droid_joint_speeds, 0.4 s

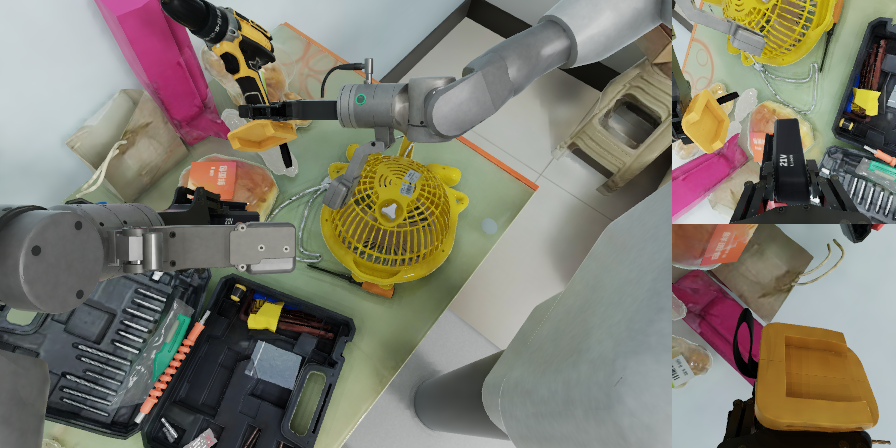R joints 59 45 -89 -109 -71 27 31, 532 -34 250, 86 42 -30, -13 73 67, 44. L joints -103 64 101 -108 -16 -12 -63, 410 138 302, 13 -48 -87, -55 69 -47, 31. Camera 175 201 758, 27 -31 -91, -76 -65 0

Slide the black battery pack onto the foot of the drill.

[0.00, -0.01, 0.00, 0.00, -0.01, 0.01, 0.01, 1.00, -0.03, -0.17, -0.06, 0.08, -0.26, 0.38, -0.01, 1.00]
